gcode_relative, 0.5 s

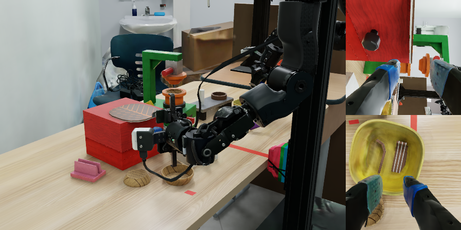R 282 -299 96, 41 -1 -91, -3 -100 -1, 18. L 283 239 135, 90 -42 -8, 7 -5 100, 29. Camera -266 912 470, 56 -75 -34, -80 -60 -1

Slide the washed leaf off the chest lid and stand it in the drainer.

T1 G91 G1 X0.0 Y0.0 Z0.0 A0.0 B0.0 C0.0 S18.0
T2 G91 G1 X5.0 Y1.9 Z-4.9 A-1.3 B-0.6 C0.9 S30.4
